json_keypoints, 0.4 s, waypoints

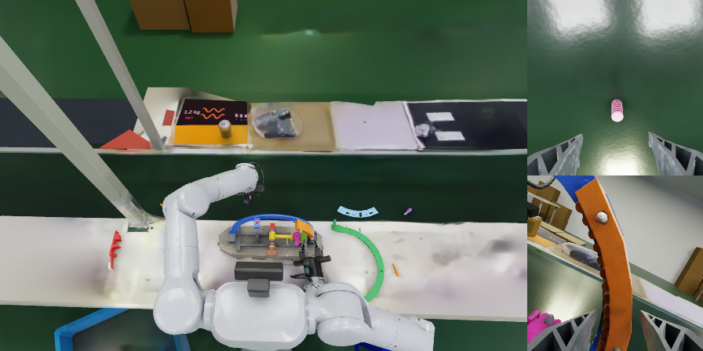R 313 -171 155, 100 4 1, 4 -90 43, 29. L 557 85 81, 26 0 -97, -2 100 -1, 46. Camera -124 -32 1317, 53 4 -85, 3 -100 -2
{"right": {"points": [193.5, -176.0, 154.8, 312.5, -148.7, 144.9, 314.2, -193.0, 166.1]}, "left": {"points": [526.4, 85.2, 197.4, 556.6, 117.8, 81.3, 557.7, 52.3, 81.7]}}

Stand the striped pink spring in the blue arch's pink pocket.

{"right": {"points": [193.5, -175.8, 154.8, 312.5, -148.9, 145.0, 314.2, -192.5, 165.9]}, "left": {"points": [541.7, 85.2, 145.9, 569.7, 109.5, 29.3, 570.5, 61.8, 29.3]}}
